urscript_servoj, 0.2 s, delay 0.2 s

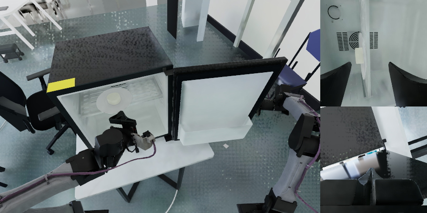R joints -19 123 100 -47 -70 31, 454 -384 181, 43 85 -32, -28 -21 -94, 0. L joints -58 66 58 -8 -39 72, 293 187 319, 93 -29 -22, -24 -7 -97, 74. Camera -112 43 861, 66 0 -75, -3 -100 -3
servoj([-0.3362, 2.1406, 1.7484, -0.8200, -1.2235, 0.5355]) # right
rq_move(255) # right
servoj([-1.0087, 1.1527, 1.0147, -0.1469, -0.6866, 1.2528]) # left
rq_move(38) # left

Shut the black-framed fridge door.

servoj([-0.4341, 1.7059, 1.3779, -1.2067, -1.0312, 0.0503]) # right
servoj([-0.8311, 0.8205, 1.0472, -0.6079, -0.2744, 0.9326]) # left
rq_move(37) # left
